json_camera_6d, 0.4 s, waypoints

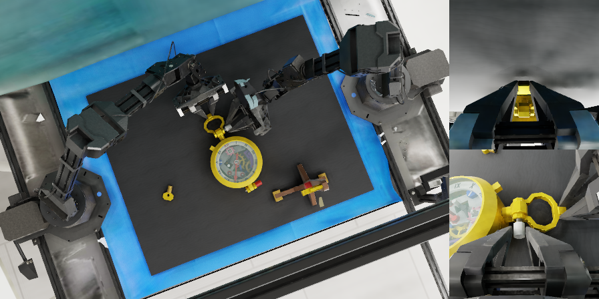R 18 -69 1321, -71 55 45, -45 -84 30, 13. L -48 -105 1346, 25 56 79, 88 -47 6, 13. Camera 1361, 0 -8 -100
{"right": {"position": [0.018, -0.069, 1.321], "rotation": [-0.544, -0.009, -0.839, -0.454, -0.838, 0.303], "gripper": 0.013}, "left": {"position": [-0.048, -0.105, 1.346], "rotation": [-0.402, -0.677, 0.616, 0.880, -0.472, 0.055], "gripper": 0.013}}

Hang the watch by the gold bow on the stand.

{"right": {"position": [0.007, -0.065, 1.318], "rotation": [-0.535, -0.011, -0.845, -0.454, -0.839, 0.299], "gripper": 0.000}, "left": {"position": [-0.045, -0.109, 1.345], "rotation": [-0.403, -0.680, 0.612, 0.877, -0.479, 0.046], "gripper": 0.000}}
